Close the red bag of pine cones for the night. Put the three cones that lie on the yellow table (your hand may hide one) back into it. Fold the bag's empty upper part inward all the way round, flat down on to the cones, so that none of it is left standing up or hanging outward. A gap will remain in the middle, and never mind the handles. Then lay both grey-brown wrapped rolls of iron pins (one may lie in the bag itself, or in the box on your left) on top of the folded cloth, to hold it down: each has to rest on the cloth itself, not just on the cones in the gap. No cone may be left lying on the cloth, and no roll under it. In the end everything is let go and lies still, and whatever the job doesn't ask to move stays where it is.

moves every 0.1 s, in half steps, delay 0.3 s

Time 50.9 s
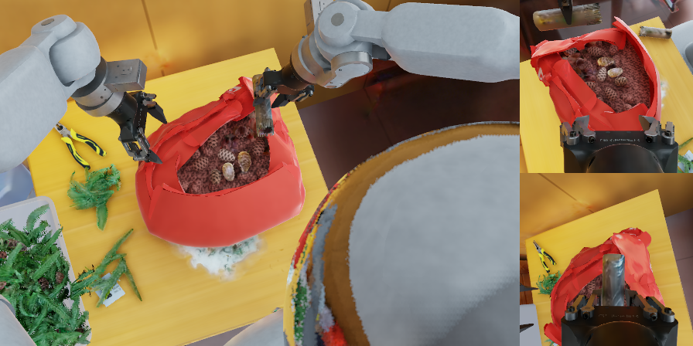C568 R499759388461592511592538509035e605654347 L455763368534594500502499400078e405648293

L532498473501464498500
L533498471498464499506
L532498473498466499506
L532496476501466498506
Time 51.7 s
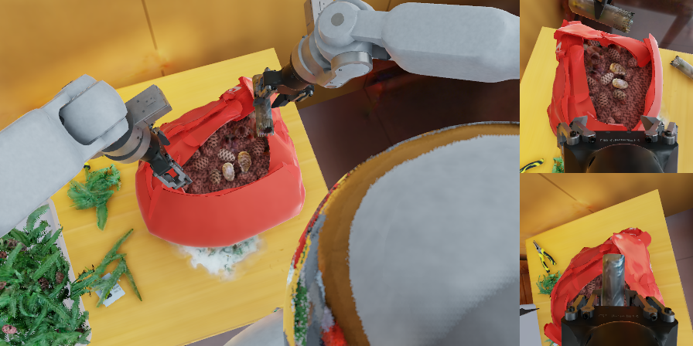C568 R499759388461592511592538509035e605654347 L465763359530593519557498418085e395652279

L525498476501466503500
L530498472500466500505
L527498472498464499505
L526498474500464500505e504514500
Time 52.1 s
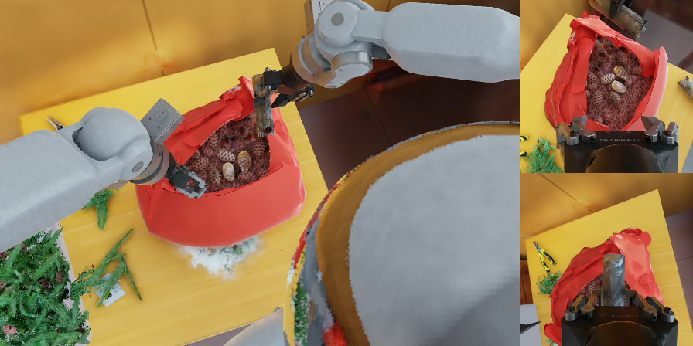C568 R499759388461592511592538509035e605654347 L468763355522594526577500436085e394647281

L530498476501466498500e510506511
L528498475500466500500
L525498476500464500500
L533498474501466498500
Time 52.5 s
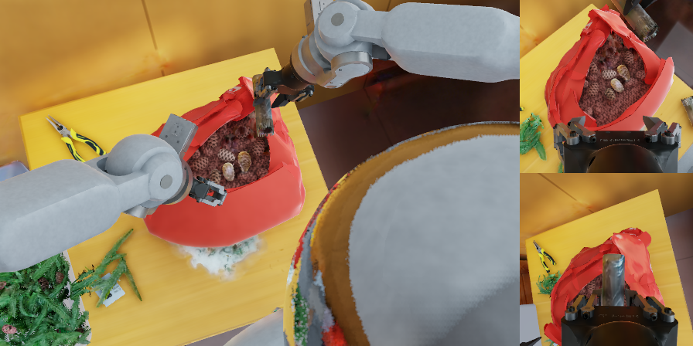C568 R499759388461592511592538509035e605654347 L473763350514594531592499461090e395652279

L531498475501464498500e520524513
L530500476498464499505e523526515
L524502477500464500505
L525510480501466498505
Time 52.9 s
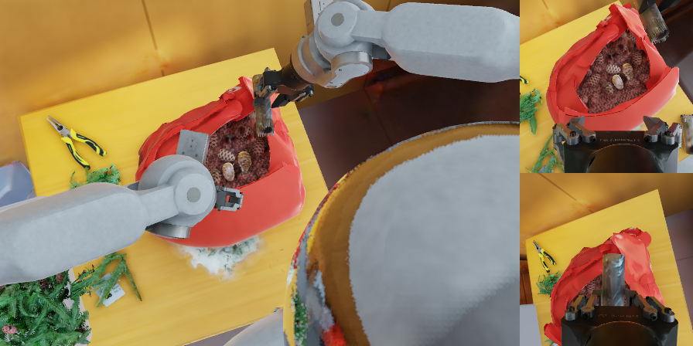C568 R499759388461592511592538509035e605654347 L477763345505594534599499488091e398658280

L523516479498470499500
L515540488500482500500
L510562495
L500550493
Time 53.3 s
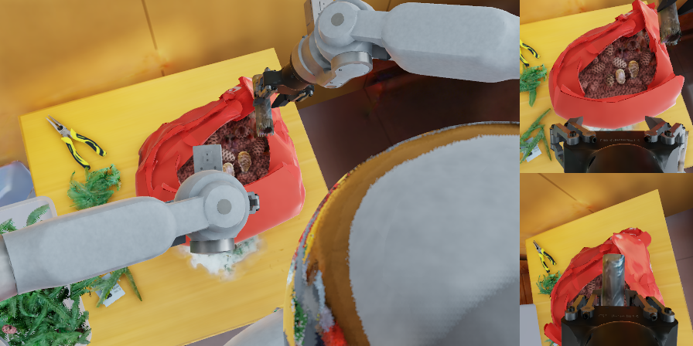C568 R499759388461592511592538509035e605654347 L480765341496594534599500514096e403664282

L498540511
L499546528
L493538541499496502500
L488520552499494502500e522518507
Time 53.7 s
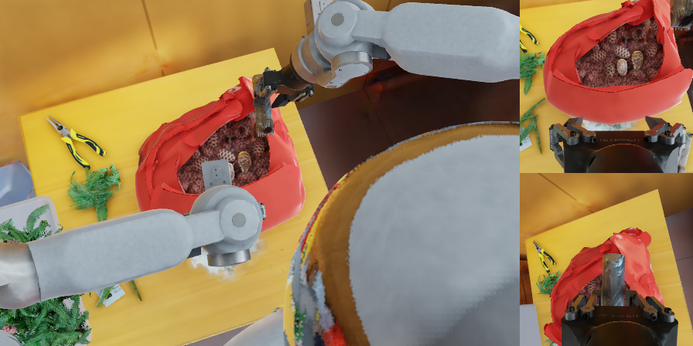C568 R499759388461592511592538509035e605654347 L482775341495594534599499516096e407670282

L492510557501496498495e518516505
L494518546500496500495
L493526536500498500495
L497530527
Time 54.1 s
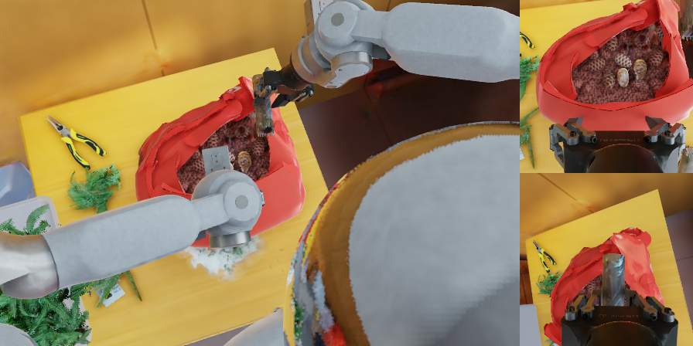C568 R499759388461592511592538509035e605654347 L481780350495594533598499518096e411672284

L492532516
L499530509
L500518504
L499506502
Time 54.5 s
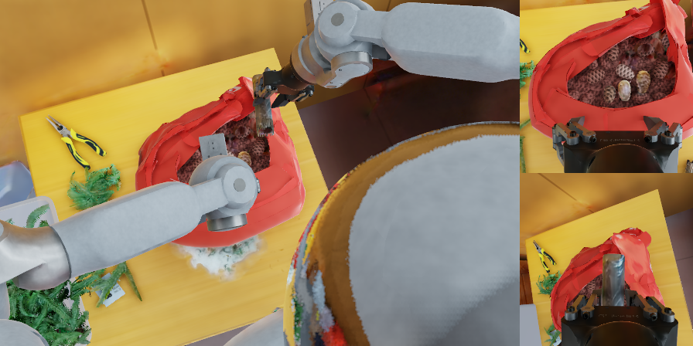C568 R499759388461592511592538509035e605654347 L480786355495594533598499519091e414674285

L502454501
L502406501
L508376510e470476490
L511378505e473480490
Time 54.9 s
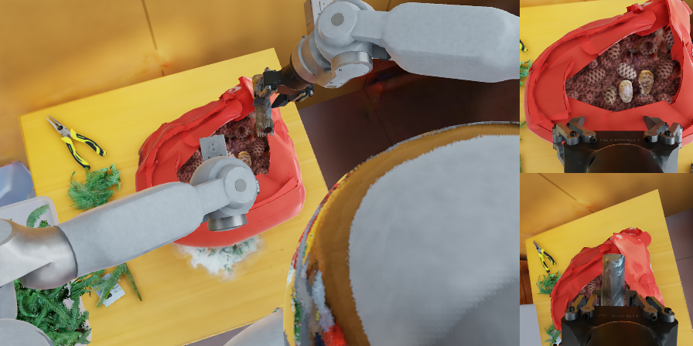C568 R499759388461592511592538509035e605654347 L479786354494594532598500519091e414674285

L512430500
L509476504
hold
hold
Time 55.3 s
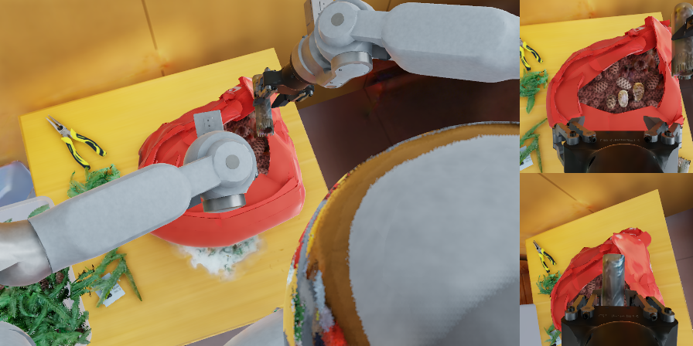C568 R499759388461592511592538509034e605654347 L480764356495594534598499519091e409670284

hold
L524506482499508497481
L549512465497514493481
L561516454497518491486
L542508472500512493500
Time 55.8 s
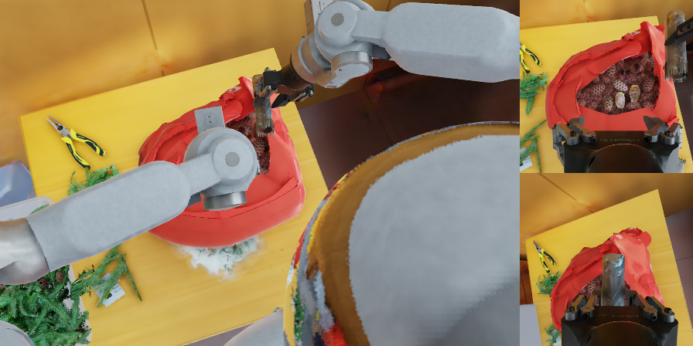C568 R499759388461592511592538509034e605654347 L481764355496594534599498517086e409669284

R475506486500502496490 L540514471499512494482
R449512472500506493490 L550522468498516492483
R430514457499504494490 L562528456497518491488
R456510469 L539516473499510494500
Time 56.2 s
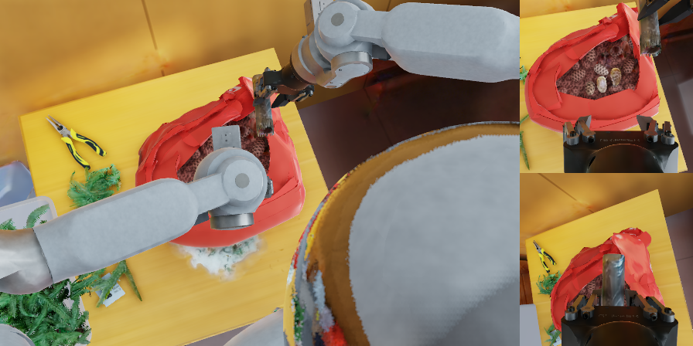C568 R498759388463592512593536507034e602655348 L490767348504594533600494507067e410671283

R461512472500502496490 L535524475499508494500e514524490
R455516471500506493490 L542536472499508494500e520532487
R434516455497504493490 L550546463498508496500
R458510473e460530496 L533530478499506497500
